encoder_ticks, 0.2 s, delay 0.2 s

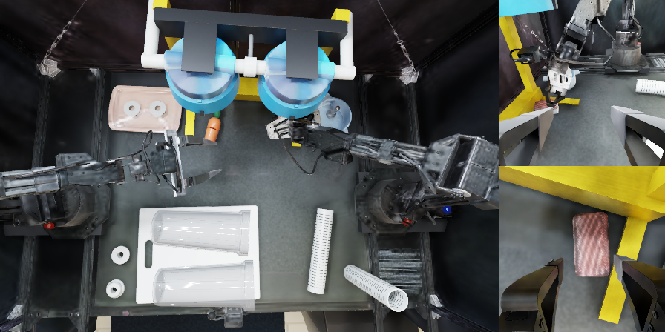R joints -28 9 34 -40 32 77, 255 -149 54, 47 14 -87, 29 -96 0, 54. L joints 17 -11 55 11 -31 -3, 106 49 210, 19 -95 -24, -98 -17 -10, 61. Camera -7 0 856, 14 -5 -99, -1 -100 5
1727,2146,2432,1589,2412,2924,54,2239,1923,2670,2174,1696,2018,61

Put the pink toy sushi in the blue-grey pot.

1700,2210,2419,1542,2371,2956,55,2239,1923,2670,2174,1696,2018,61
